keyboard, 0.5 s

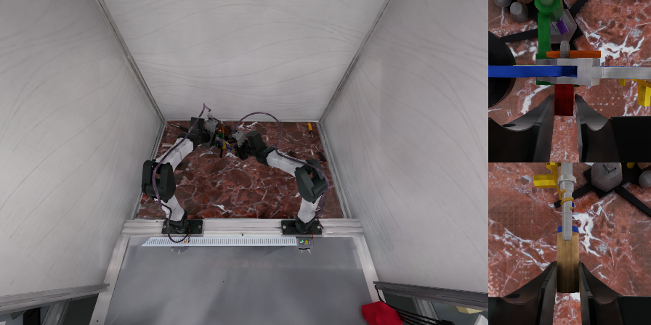R -27 826 559, -70 52 49, 55 -5 84, 20. L -171 812 619, 37 69 62, 85 3 -53, 16. Camera 964, 1 86 51, 100 -1 0

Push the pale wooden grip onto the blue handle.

R> a12 w4 k1 q1 j2 x20 L> x16
